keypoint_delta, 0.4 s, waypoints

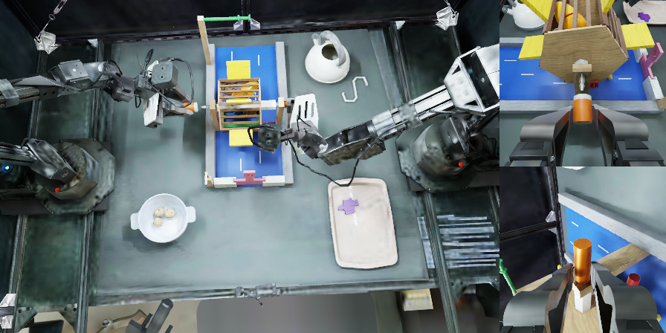R 90 844 437, -31 55 77, 2 82 -58, 16. L -159 845 434, 74 67 2, 3 -1 -100, 21. Camera 970, -1 95 32, 100 1 0

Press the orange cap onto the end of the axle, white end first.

R500500500501512491500487509 L503499500500501513500501489
